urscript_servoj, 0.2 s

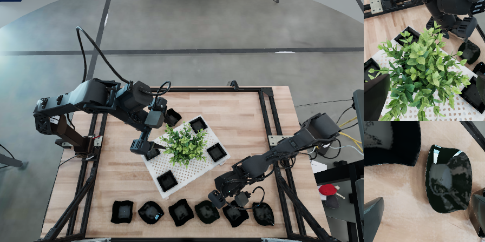R joints 27 96 54 -20 -15 -96, -215 -142 69, -44 30 -84, -48 72 51, 79. L joints -2 94 115 -69 10 12, -41 64 364, -19 -67 -72, -95 30 -3, 79. Camera -256 12 930, 43 0 -91, 0 -100 -1
servoj([0.4781, 1.6692, 0.9463, -0.3482, -0.2657, -1.6669]) # right
rq_move(3) # right
servoj([-0.0345, 1.6366, 2.0120, -1.2099, 0.1675, 0.2162]) # left
rq_move(3) # left

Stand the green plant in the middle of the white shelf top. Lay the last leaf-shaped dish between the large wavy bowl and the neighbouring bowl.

rq_move(0) # right
servoj([-0.0209, 1.4083, 1.7737, -1.2688, 0.1667, 0.2156]) # left
rq_move(0) # left
